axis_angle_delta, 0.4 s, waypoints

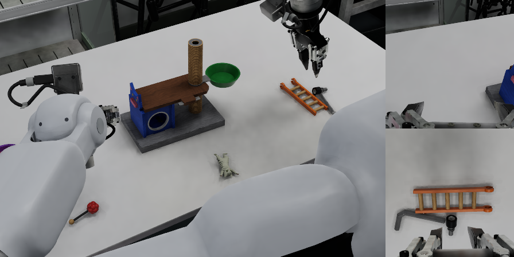R 524 -303 80, 2 -28 -96, 100 1 1, 32. L 589 206 120, 74 -32 -60, -38 -93 3, 88. Camera -211 454 807, 64 -39 -66, -52 -85 0

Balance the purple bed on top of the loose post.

right position: -0.4 -0.8 -0.1; rotation: -0.99 0.07 0.15 3.4; gripper: 3.0
left position: 1.2 15.4 -7.2; rotation: 0.25 0.53 0.81 13.9; gripper: 8.7
